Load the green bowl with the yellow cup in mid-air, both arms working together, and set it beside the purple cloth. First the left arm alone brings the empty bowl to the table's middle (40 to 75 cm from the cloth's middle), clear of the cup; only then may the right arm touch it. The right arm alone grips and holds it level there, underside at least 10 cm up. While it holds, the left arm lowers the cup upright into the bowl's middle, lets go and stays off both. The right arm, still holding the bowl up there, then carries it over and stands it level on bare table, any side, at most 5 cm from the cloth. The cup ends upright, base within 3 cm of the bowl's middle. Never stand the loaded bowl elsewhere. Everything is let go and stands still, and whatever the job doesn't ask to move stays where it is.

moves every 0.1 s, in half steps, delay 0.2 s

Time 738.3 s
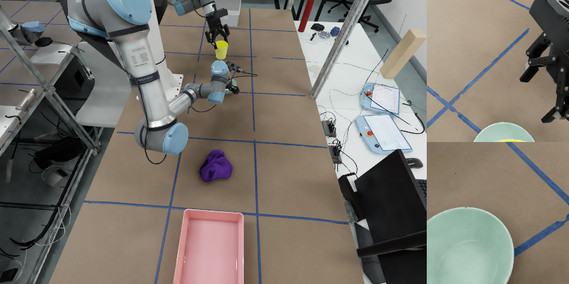C555 R526723504524584548581510442088 L514678540533582453418500442078

R494500510
R498500506
hold
hold
hold
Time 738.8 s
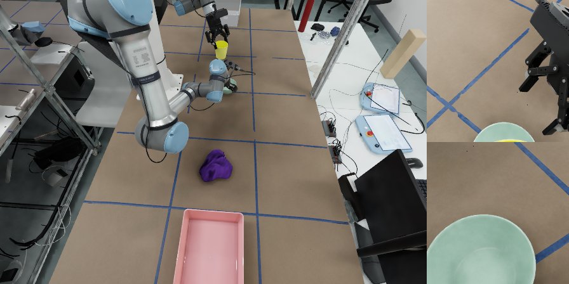C555 R524723508523583550582511443088 L514678540533582453418500442078

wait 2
R509502505504500498491
R518504510507502495491
R526506516511502493480
R533508520513502490480
R536508522515502489475
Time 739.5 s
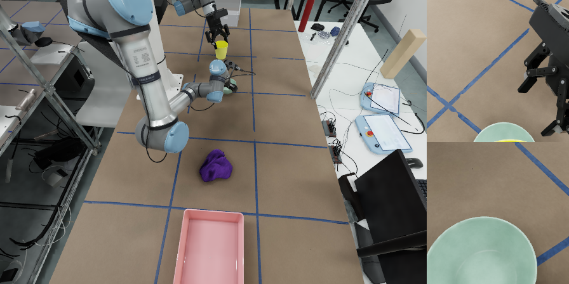C555 R524723508524583551582511443085 L514678540533582453418500442078

R538508524516502490479
R536508525517502489474
R536510525517504489479
R536512525517504489474
R535514527517504489479
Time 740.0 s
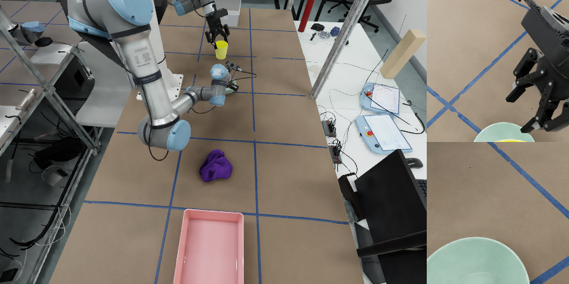C555 R530725512529576558582511444057 L514678540533582453418500442078

R529518527512502492482
R527522527508502494487
R522526526505500497490
R519530527501500498494
R516530524501500498494
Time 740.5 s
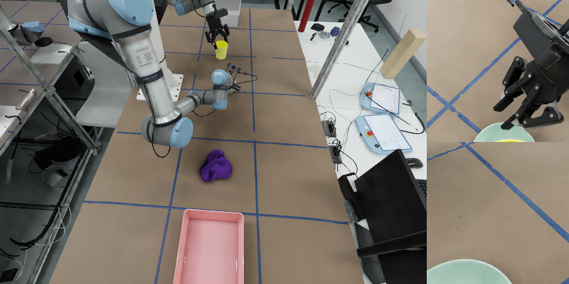C555 R534727516533571562581511443036 L514678540533582453418500442078

R515532523500500500495
R510524516500500500468
R507516511500500500470
R504510508500500500471
R502504504500500500471
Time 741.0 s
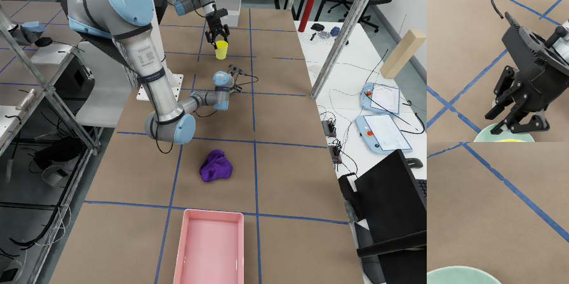C555 R537731519534570562581511443029 L514678540533582453418500442078

R500502503500500500481
R500500500500500500495
hold
hold
hold
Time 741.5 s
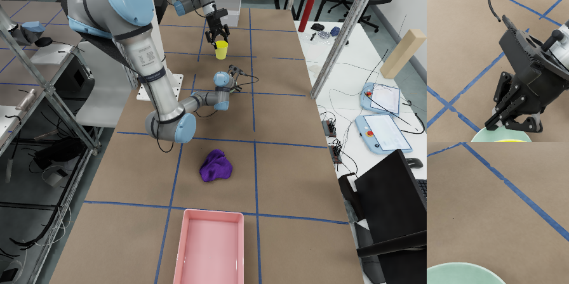C555 R537732520534570562581511443005 L514678540533582453418500442078

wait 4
R500490500
R500478500
R500468500
R502460501
R504454498
R504452498
R504450498
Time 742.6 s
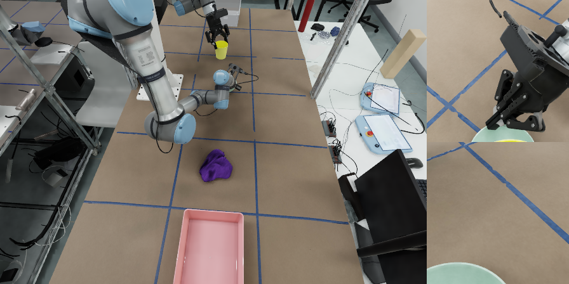C555 R537729520534571562582511443005 L514678540533582453418500442078

R504450498
R504450498
R506450500
R506450500
R506450500
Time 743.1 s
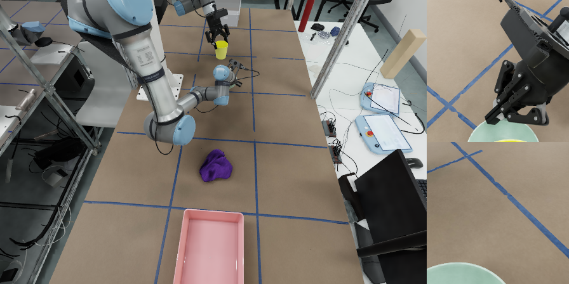C555 R537722520534571562582511443005 L514678540533582453418500442078

R504450498
R504450498
R504450498
R504450498
R504450498
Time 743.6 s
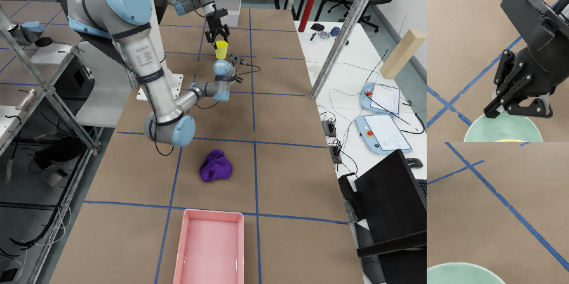C555 R537715520534571562582511443005 L514678540533582453418500442078

R504450498
R504450498
R504450498
R504450498
R504450498
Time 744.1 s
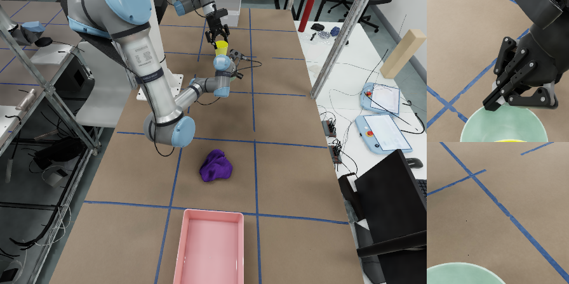C555 R537708520534571562582511443005 L514678540533582453418500442078

R504462498
R504472498
R504484498
R504490498
R504494498
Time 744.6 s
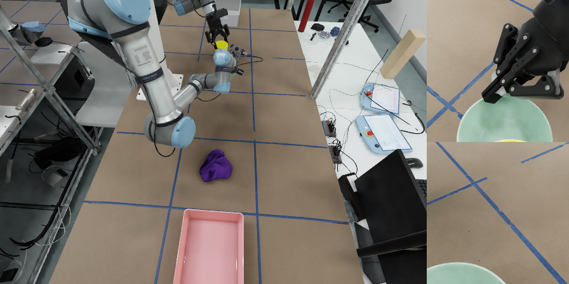C555 R537702520534571562582511443005 L514678540533582453418500442078

R504496498
R504498498
hold
hold
hold
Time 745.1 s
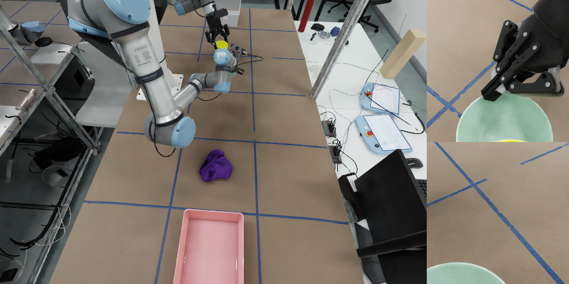C555 R537701520534571562581511443005 L514678540533582453418500442078

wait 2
L506502492
L513502485497500500490
L522504477
L529504472493500499490
L533504470493500499490
L534504469493500499490
L534504469494500498490
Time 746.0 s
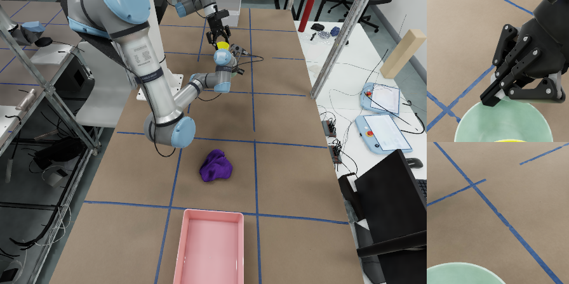C555 R537701520534570562581511443005 L517679537533581452418499442078

L534504469494500498490
L534506469494500498490
L533510470494500498490
L527518473493500499490
L525526477491500498490
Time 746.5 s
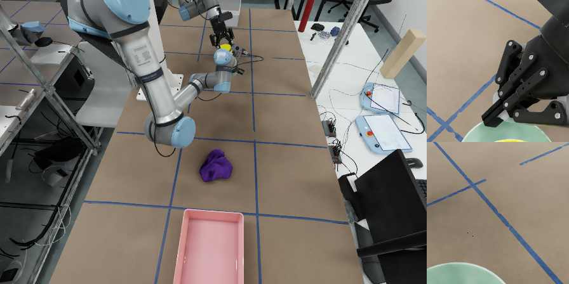C555 R537701520534570562581511443005 L522680533534579449418498442078

L517534483491500498490
L512538489491500498490
L508542494491500498490
L504546495493500499490
L502546494
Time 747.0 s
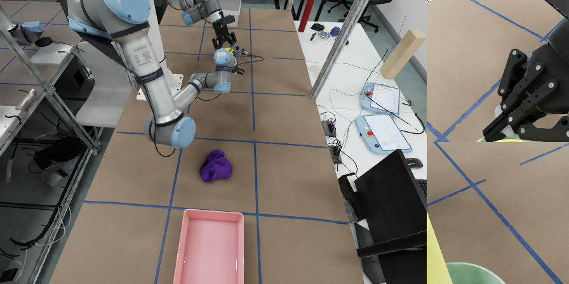C555 R537701520534570562581511443005 L525684530534577446418496443078

L501546493
L502544491
L502542488
L502536488
L502530488503500500490
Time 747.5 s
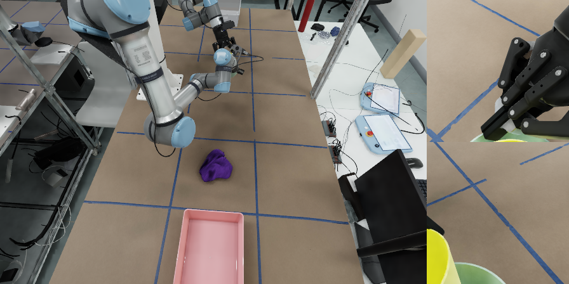C555 R537701520534571562581511443005 L525690529535575444418495443078

L502524488504500501490
L501520490507500501490
L501514493506500500514
L501510496504500501510
L500506497503500500510
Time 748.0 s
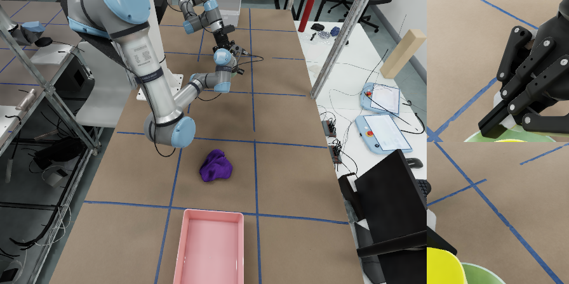C555 R537701520534570562581511443005 L525695527534576445418496443078

L501504498502500501510
L500502500502500501508
hold
hold
hold
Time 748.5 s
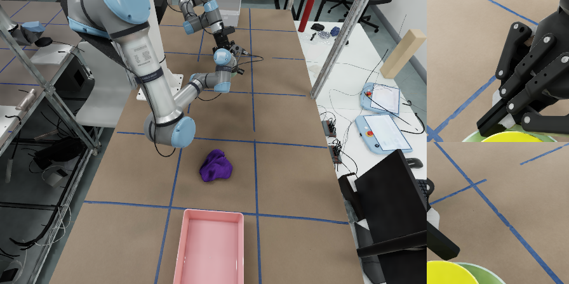C555 R537701520534570562581511443005 L525695527534577446418496443087

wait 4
L496492505503500500500
L491484511506500502500
L487474518507500504500
L485470521512500505500
L482468524513500506500
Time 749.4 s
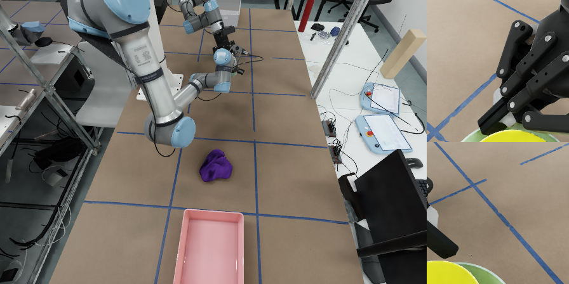C555 R537701520534570562581511443005 L525695527534578448418497442087

L481468529513500506500
L480466527513500506500
L478466529512500507500
L478466529512500507500
L478466529512500507500
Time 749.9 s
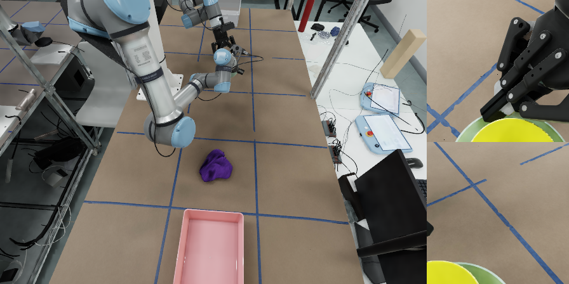C555 R537701520534570562581511443005 L523690531532582452418498442087

L478466529515500507500
L478468529515500507500
L478468529515500507500
L478468529513500506500
L482474521509502505500
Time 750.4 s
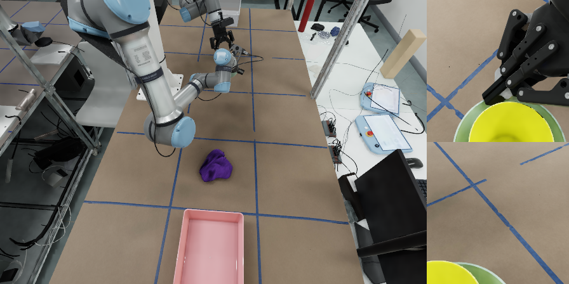C555 R537701520534570562581511443005 L520685535528586458419499442087

L487482515507502504500
L491490508
L495494503
L497496500
L499498502
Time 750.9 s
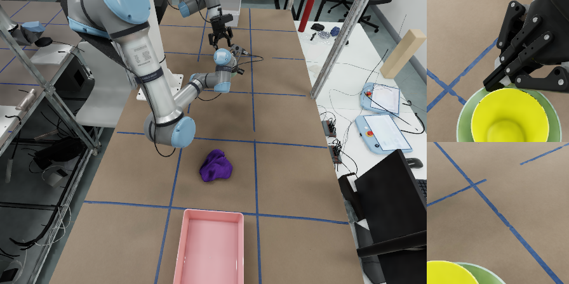C555 R537701520534570562581511443005 L517682538526589463418500442087

hold
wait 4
R504504477
R516514412500504500496
R526526316500508500496
R533530209500514500496
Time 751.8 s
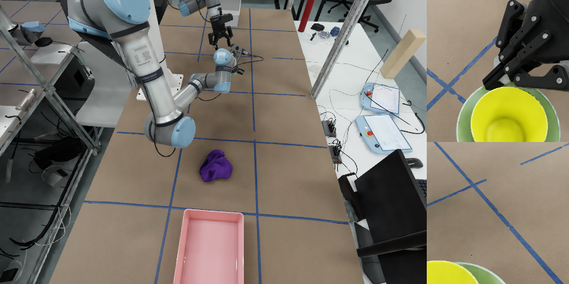C555 R537701518534570562581511443005 L517682539526589463418500443087

R526524242500512500496
R510516177500516500496
R500508254500512500496
R478498197500514500496
R477496269500510500496
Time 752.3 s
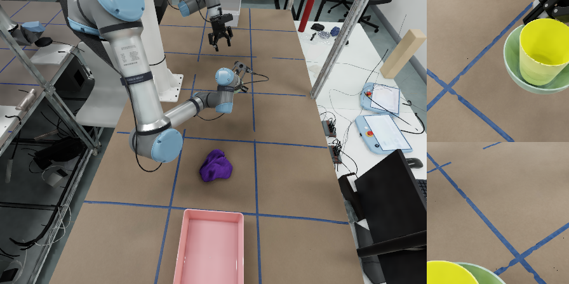C555 R541705484537571560578511439005 L517682539526589463418500443087

R453484220500514500496
R457486289500510500496
R438476260500512500496
R424472267500512500496
R427472298500510500496
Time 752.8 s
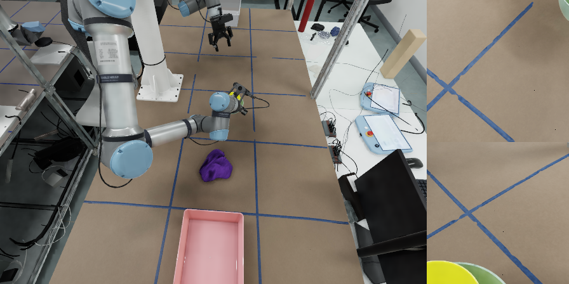C555 R537705445541571558574511434005 L517682539526589463418500443087

R442478352500508500496
R462484408
R479490451
R490494478
R495496491
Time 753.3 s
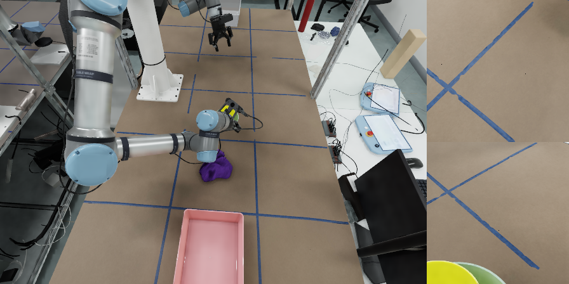C555 R528701419544571556571511430005 L517682539526589463418500442087

R498498496
hold
hold
hold
hold
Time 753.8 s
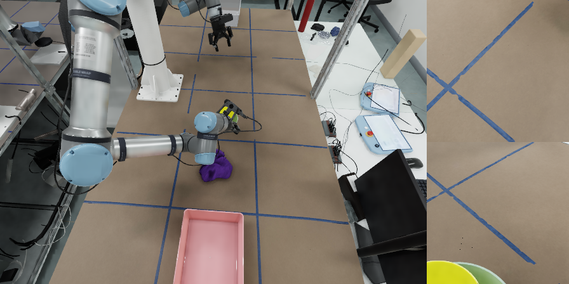C555 R527701417544571555570511430005 L517682539526589463418500442087

R500512500
R500522500
R498534499
R498544499
R498548499
R500550500
R499550502
R499552502
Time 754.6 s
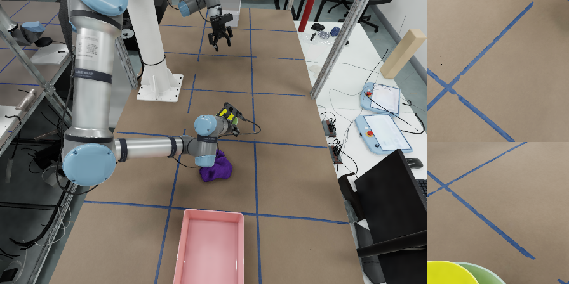C555 R527705416544571555570511430005 L517682539526589463418500442087

R499552502
R499552502
R499552502
R499550502
R499550502
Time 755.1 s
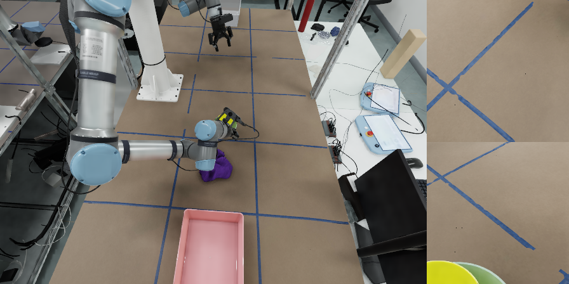C555 R527713416544571555570511430005 L517682539526589463418500442087

R499550502
R500552500
R502552501
R502552501
R500552503
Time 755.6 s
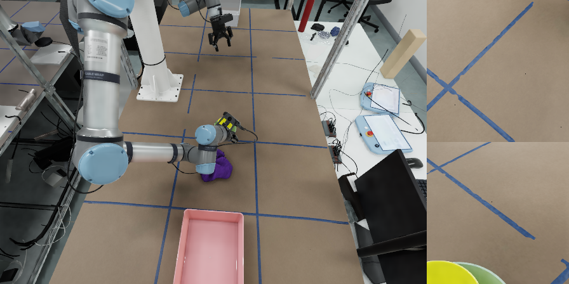C555 R527719416544571555570511430005 L517682539526589463418500442087

R499550502
R499548502
R499542502
R499536502
R499530502
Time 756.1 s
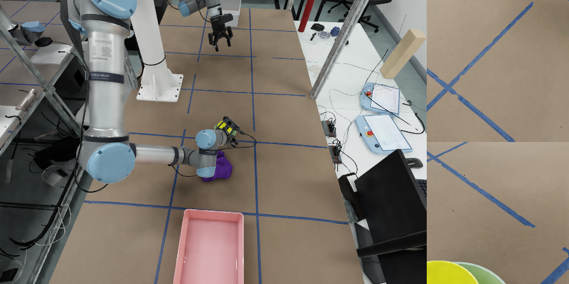C555 R527727416544571555570511430005 L517682539526589463418500442087

R500526503
R500520503
R500514503
R499510502500500500514
R499506502500500500507
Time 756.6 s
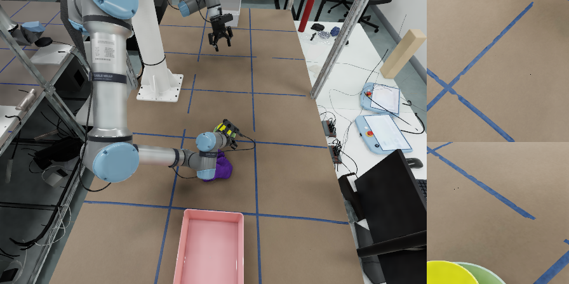C555 R527731416544571555570511430005 L517682539526589463418500442087

R499504502500500500507
R499502502500500500507
hold
hold
hold
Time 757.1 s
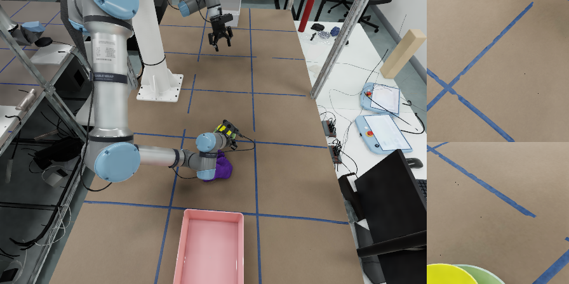C555 R527732416544570555570511430013 L517682539526589463418500442087

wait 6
R501490498
R503480497
R504470495
R505462494
R505460491
R505458488
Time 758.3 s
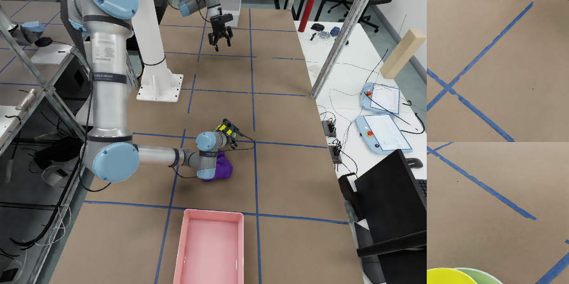C555 R527730416544571556570511430011 L517682539526589463418500443087

R506458487500500500509
R506458484500500500509
R507458482500500500513
R507460482500500500513
R505460481500500500515
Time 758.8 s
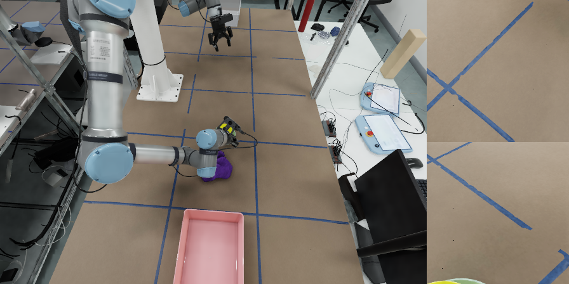C555 R528723415544571556570511430014 L517682539526589463418500443087

R505460481500500500511
R505458481500500500523
R504458483500500500521
R503458481500500500532
R503458481500500500528
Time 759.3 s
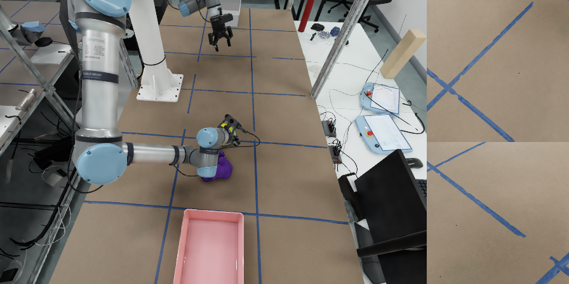C555 R528717412544571556570511430030 L517682539526589463418500443087

R501458483500500500535
R501458483500500500529
R501458483500500500536
R501458483501500498528
R502468486501500498521
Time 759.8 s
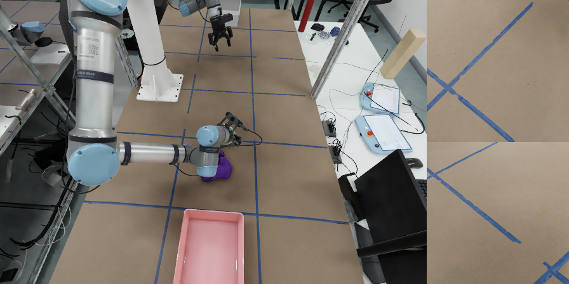C555 R529711409544571556570512430063 L517682539526589463418500443087

R501478490501500498514
R500488494500500500507
R500494497
R501496498
hold
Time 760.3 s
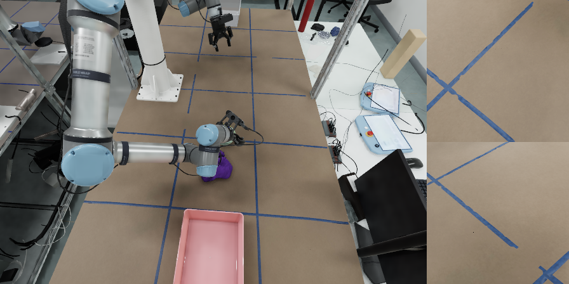C555 R529707408544570556570512430088 L517682539526589463418500443087

hold
hold
hold
hold
hold
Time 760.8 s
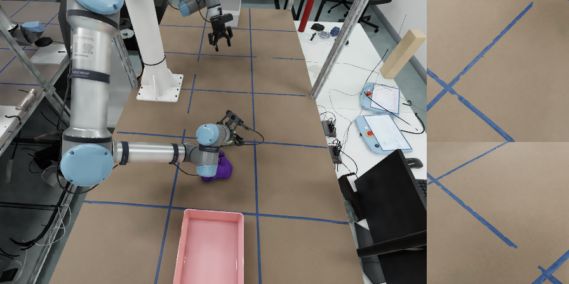C555 R529706407544571556570512430088 L517682539526589463418500443087

hold
hold
hold
hold
hold
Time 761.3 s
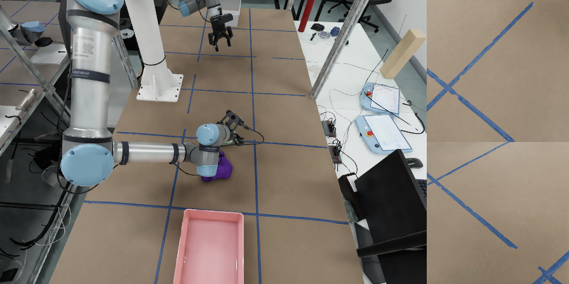C555 R529706407544570556570512430088 L517682539526589463418500443087

hold
hold
hold
hold
hold
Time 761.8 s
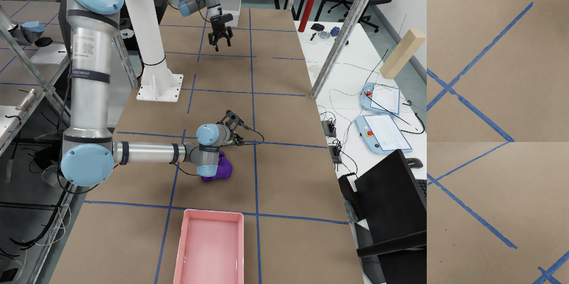C555 R529706407544570556570512430088 L517682539526589463418500443087

done
